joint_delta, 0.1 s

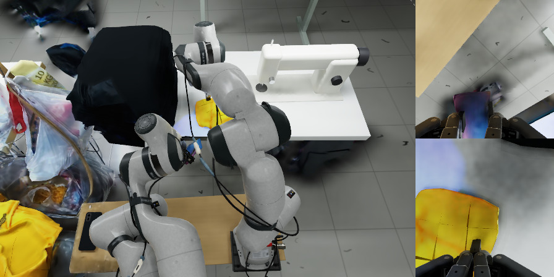R joints 41 20 -28 -94 10 100 -96, 565 -39 795, -19 -2 -98, 94 28 -19, 1. L joints 23 -79 -42 -165 -56 95 -122, 260 51 806, 15 -24 -96, 71 70 -7, 31. Camera -149 -38 1696, 48 1 -88, -2 -100 -2

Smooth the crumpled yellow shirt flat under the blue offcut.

R498504502496503508497501 L500500500500500500500469
